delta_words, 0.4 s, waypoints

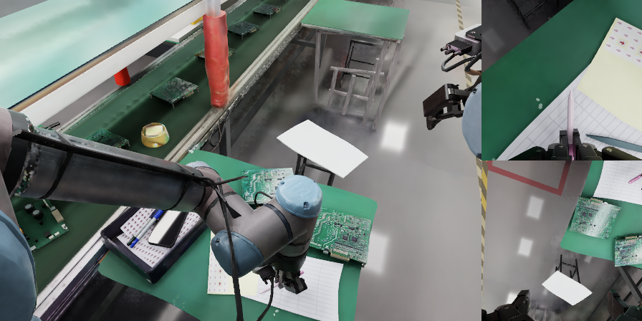R 367 335 432, 7 88 46, -99 1 12, 88. L 95 710 335, 0 100 0, -45 0 89, 8. Camera 756, 0 70 72, 100 0 0

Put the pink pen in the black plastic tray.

L left 93 up 50 away 53 tipaway 2 ccw 9 tipleft 2 close 8
